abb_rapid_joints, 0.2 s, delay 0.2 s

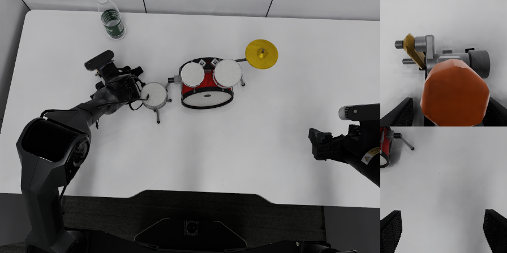R joints 10 60 -55 0 55 0, 268 -265 274, 56 11 -82, 16 -99 -2, 76. L joints -20 124 -74 57 37 -102, 463 271 14, 43 37 -82, 63 -78 -2, 62. Camera 100 16 864, 27 2 -96, 6 -100 0
T_ROB_R: MoveAbsJ [10.0,60.2,-55.0,0.1,55.1,0.0], vmax, fine, tool0;
T_ROB_R: g_MoveTo 75.6;
T_ROB_L: MoveAbsJ [-20.4,124.4,-74.2,57.3,36.5,-102.5], vmax, fine, tool0;
T_ROB_L: g_MoveTo 61.8;

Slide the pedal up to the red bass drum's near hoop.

T_ROB_R: g_MoveTo 75.4;
T_ROB_L: MoveAbsJ [-20.3,124.4,-74.4,57.4,36.3,-102.5], vmax, fine, tool0;
T_ROB_L: g_MoveTo 62.2;
